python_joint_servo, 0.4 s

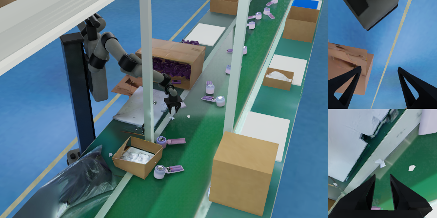R joints -60 78 -80 -101 2 17 -51, 394 -384 49, 1 -1 -100, 99 -10 1, 36. L joints -40 114 -96 -116 -53 -12 -16, 111 421 7, 0 1 -100, -82 57 0, 89. Torso joints 566. Base. Camera -435 -2118 1449, 33 74 -58, 91 -40 0
right.servo_j([-1.043, 1.362, -1.398, -1.760, 0.028, 0.299, -0.886])
right.gripper.move(0.036)
left.servo_j([-0.705, 1.984, -1.670, -2.033, -0.926, -0.207, -0.275])
left.gripper.move(0.089)
torso.move(0.566)
base.move(0.000, 0.000, 0.000)

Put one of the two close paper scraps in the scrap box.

right.servo_j([-1.040, 1.354, -1.392, -1.751, 0.028, 0.297, -0.890])
